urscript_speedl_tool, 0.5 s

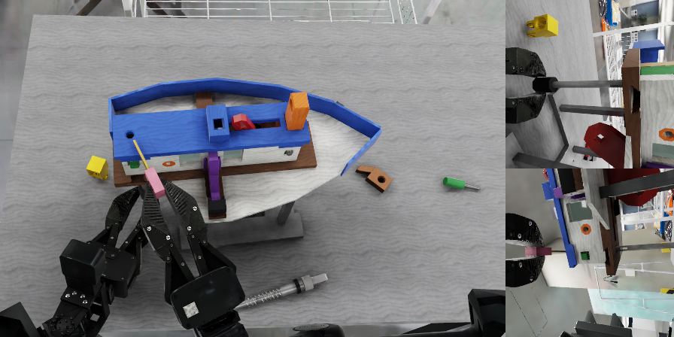R -64 607 237, -45 -26 86, -88 -1 -47, 12. L -106 823 310, 29 26 92, 95 0 -31, 21. Camera 867, 8 91 40, 100 -8 0

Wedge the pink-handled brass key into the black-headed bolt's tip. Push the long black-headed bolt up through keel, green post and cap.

speedl(in_tool([0.000, 0.000, 0.000, 0.00, 0.00, 0.00]), a=5) # right
rq_move(255) # right
speedl(in_tool([0.008, 0.000, -0.004, 0.00, 0.00, 0.00]), a=5) # left
rq_move(255) # left
